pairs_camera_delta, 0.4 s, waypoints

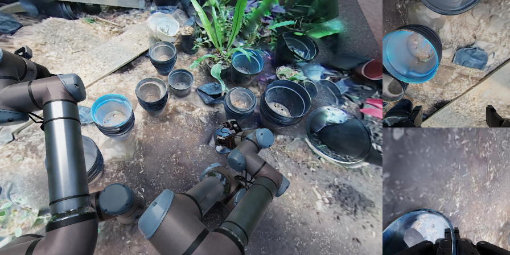R 135 77 1080, -46 12 88, -83 -40 -39, 6. L -482 -162 802, 1 -1 100, -100 -2 1, 87. Camera 1088, 2 -46 -89

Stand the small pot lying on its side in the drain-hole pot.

R: position x=+0 y=-18 z=-35 rotation rx=+11.4 ry=-3.1 rz=-22.2 grip=-6
